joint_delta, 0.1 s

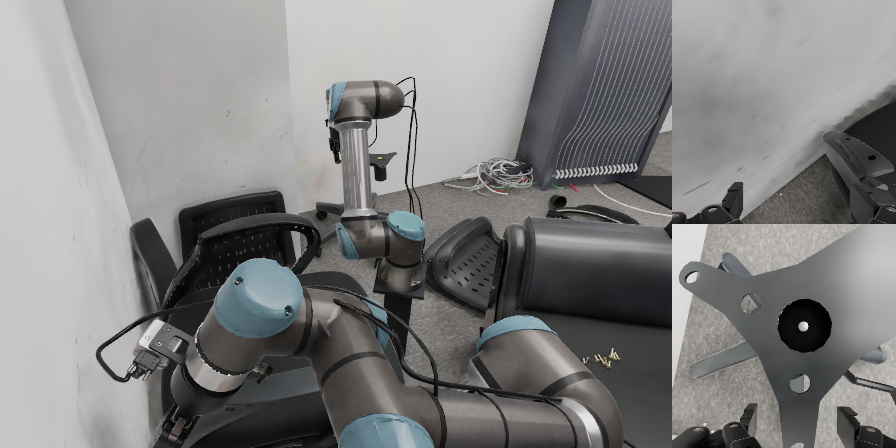R joints 19 -55 80 -110 -95 -114, 324 -1070 409, -10 4 -99, -68 73 10, 68. L joints -60 -34 -114 -96 77 -152, 256 387 746, 48 1 -88, -1 -100 -2, 88. Camera -29 683 1322, 17 -80 -57, -98 -21 0

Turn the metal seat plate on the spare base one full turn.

R500502506495500500499
